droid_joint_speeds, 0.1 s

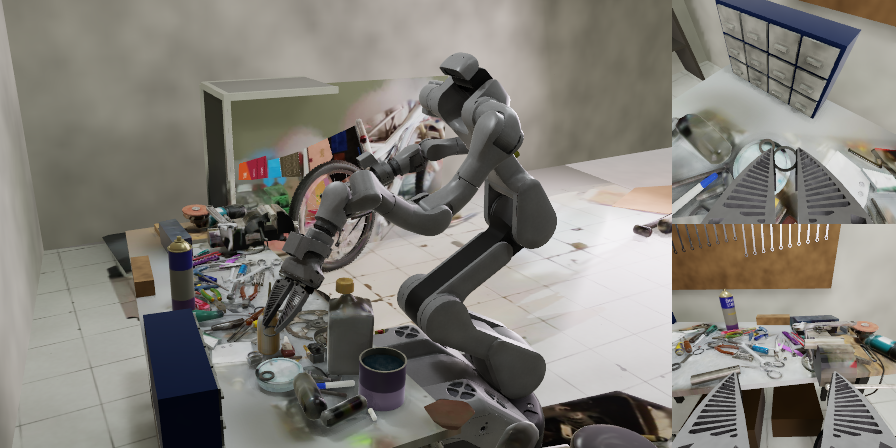R joints -128 4 8 -163 5 -18 6, 335 -265 180, 92 -2 -38, -2 -100 0, 119. L joints 17 -5 -20 -95 -28 74 47, 710 402 134, 61 33 -72, 56 -82 10, 27. Camera 1030 1679 855, -33 -88 -34, -94 35 0

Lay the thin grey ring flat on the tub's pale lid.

[0.00, 0.00, 0.00, 0.00, 0.00, 0.00, 0.00, 0.01, -0.29, 0.27, -0.02, 0.62, 0.00, -0.03, -0.19, 0.87]
